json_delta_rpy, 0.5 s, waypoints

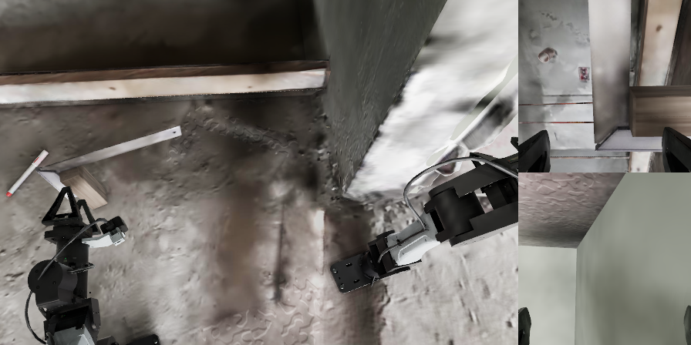R 106 -588 224, 84 -1 -54, 1 100 -1, 98. L 312 262 208, 98 -21 2, 2 0 -100, 71. Camera -79 10 969, 38 -14 -91, -35 -94 0

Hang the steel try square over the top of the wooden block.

{"done": true}
